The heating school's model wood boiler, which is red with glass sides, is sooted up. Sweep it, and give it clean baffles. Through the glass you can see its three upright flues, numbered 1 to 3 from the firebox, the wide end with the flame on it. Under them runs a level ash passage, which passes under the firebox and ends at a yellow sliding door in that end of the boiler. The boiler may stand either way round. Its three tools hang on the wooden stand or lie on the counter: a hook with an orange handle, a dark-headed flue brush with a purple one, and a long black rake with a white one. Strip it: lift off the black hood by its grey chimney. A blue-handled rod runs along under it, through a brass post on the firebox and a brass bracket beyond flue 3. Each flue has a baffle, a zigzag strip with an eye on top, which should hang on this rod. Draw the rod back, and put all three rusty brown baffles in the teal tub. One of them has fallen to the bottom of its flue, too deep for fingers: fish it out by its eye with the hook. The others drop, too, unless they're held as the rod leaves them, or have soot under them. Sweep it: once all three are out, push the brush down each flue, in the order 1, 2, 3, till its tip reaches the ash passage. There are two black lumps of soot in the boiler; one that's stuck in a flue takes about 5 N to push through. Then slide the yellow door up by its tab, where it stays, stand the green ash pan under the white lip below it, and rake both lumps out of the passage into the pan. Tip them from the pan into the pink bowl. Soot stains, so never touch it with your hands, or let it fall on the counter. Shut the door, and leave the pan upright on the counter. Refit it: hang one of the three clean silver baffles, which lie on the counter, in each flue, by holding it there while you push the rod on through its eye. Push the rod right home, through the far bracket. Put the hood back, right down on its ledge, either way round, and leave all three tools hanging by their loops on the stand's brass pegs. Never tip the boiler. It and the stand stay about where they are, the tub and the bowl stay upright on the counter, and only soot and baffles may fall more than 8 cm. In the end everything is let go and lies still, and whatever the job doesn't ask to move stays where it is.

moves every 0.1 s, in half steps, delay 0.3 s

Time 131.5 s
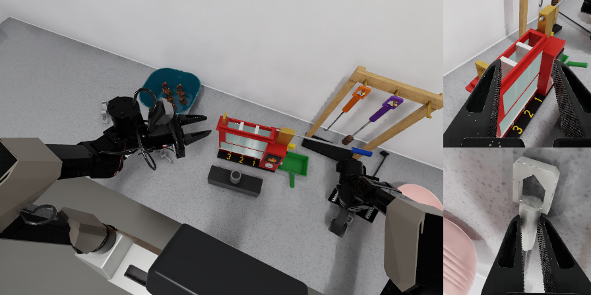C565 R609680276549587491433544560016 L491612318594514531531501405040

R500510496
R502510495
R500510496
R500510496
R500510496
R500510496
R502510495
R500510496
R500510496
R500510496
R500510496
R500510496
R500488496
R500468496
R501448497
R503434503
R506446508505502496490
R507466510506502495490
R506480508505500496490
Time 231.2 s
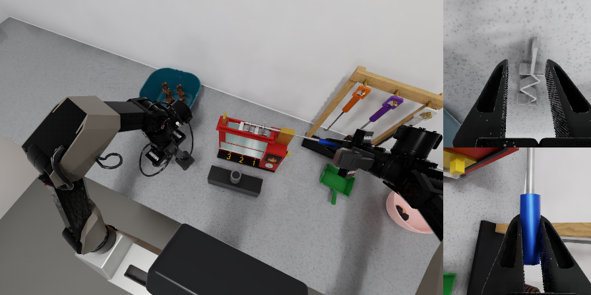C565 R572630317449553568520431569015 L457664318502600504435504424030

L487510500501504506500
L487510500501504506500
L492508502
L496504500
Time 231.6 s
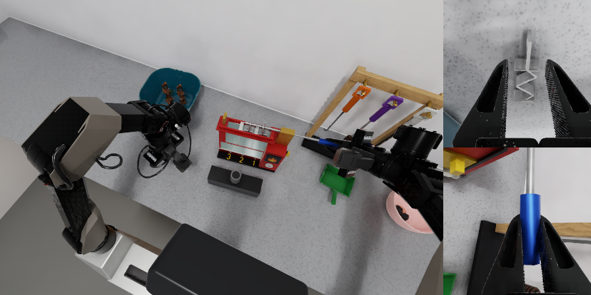C565 R572630317449553568520431569015 L455665318498600505433503426030

hold
hold
hold
L497516499501500502489
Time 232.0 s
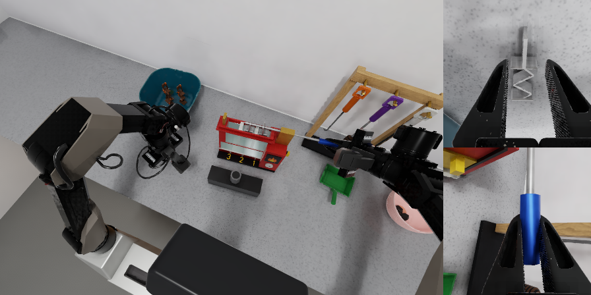C565 R572630317449553568520431569015 L453666318496600506432502427030

L497530499501500502489
L497538497498500501494
L497538499
L497524499
L497522499
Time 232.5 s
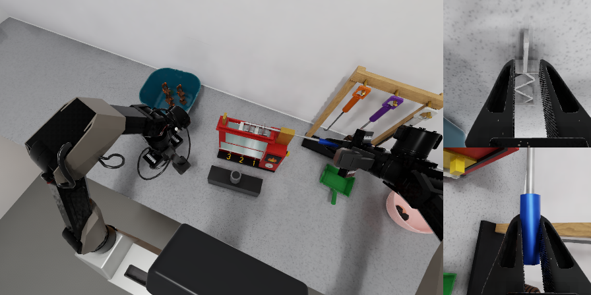C565 R572630317449553568520431569015 L453670319496600507432502427020

L500522500
L497524499
L497516497
L499514498
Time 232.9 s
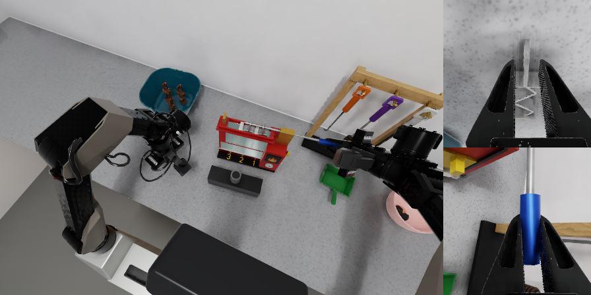C565 R572630317449553568520431569015 L453674319496600507432502427019

L500514500
L499516498
L499518498
L497516499
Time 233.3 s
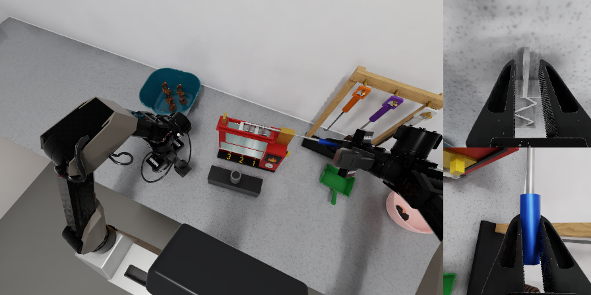C565 R572630317449553568520431569015 L452677319495600507432502427019

L499510498498502501481
L499504498498500501481
L500502500500500500494
hold
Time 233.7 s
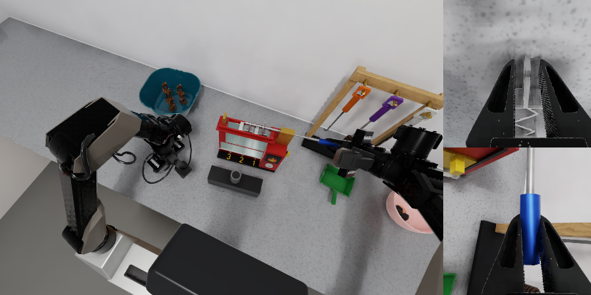C565 R572630317449553568520431569015 L452680319495600507432502427013

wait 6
L502464499
L502428499
L520410504508492488498
L539410508512482474498
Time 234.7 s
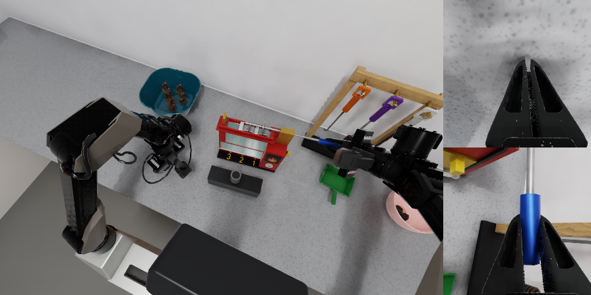C565 R572630317449553568520431569015 L452680319494600505432500427004

L546426505513478470498
L550438503514478469498
L550444499514478469498
L551444496512478468498
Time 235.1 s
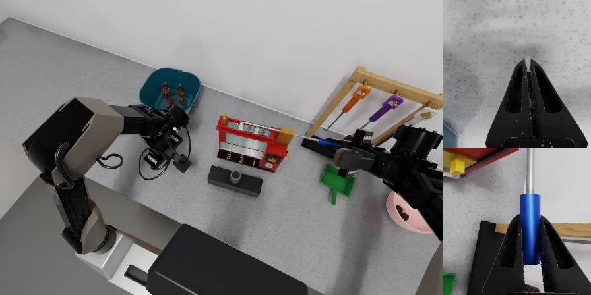C565 R572630317449553568520431569015 L455667318502600507440507421004

L550446495510480469498
L550446495510480469498
L550446495510480469498
L548446495509480467498
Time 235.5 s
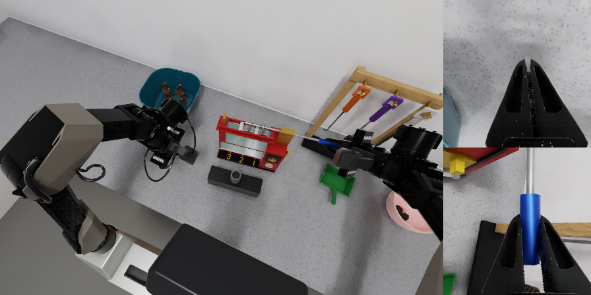C565 R572630317449553568520431569015 L465658319520597516459523412004

L548446494509480467498
L546446494510478469498
L542448496507478468498
L540448497507480468498
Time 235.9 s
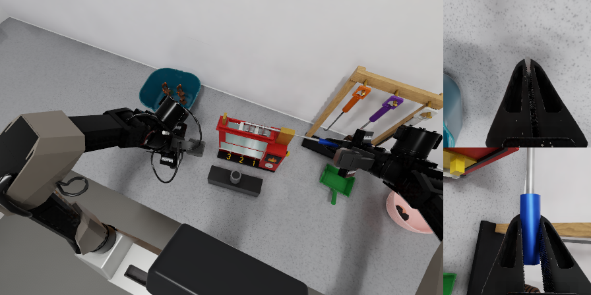C565 R572630317449553568520431569015 L474649319537589526481534408004

L537448499508480470498
L537448499508480470498
L537448499507478468498
L536448497506478469498
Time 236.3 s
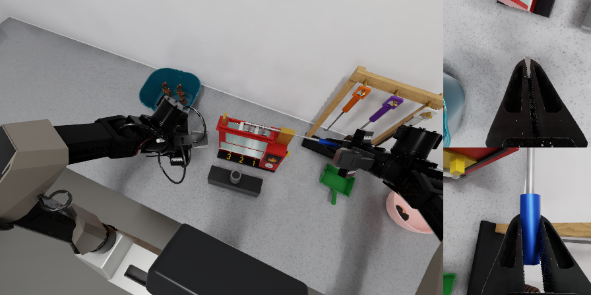C565 R572630317449553568520431569015 L482641320549579537506539408004

L538448496506480469498
L538446496508480470498
L540448495508478470498
L542448492506478471498
